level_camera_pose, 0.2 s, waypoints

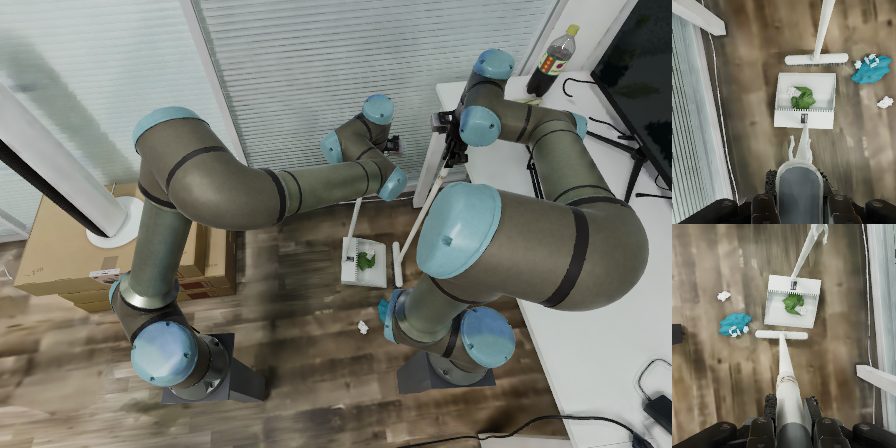R 313 768 643, -2 100 5, -3 -5 100, 22. L 96 892 693, 0 99 15, -4 15 -99, 28. Camera 1670, 0 87 50, 100 0 0
R578692411498600505497495600022 L524723423500599515496515401028

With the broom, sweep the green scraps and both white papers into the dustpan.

R578692411498600505497495600000 L524718423500599514496514401000
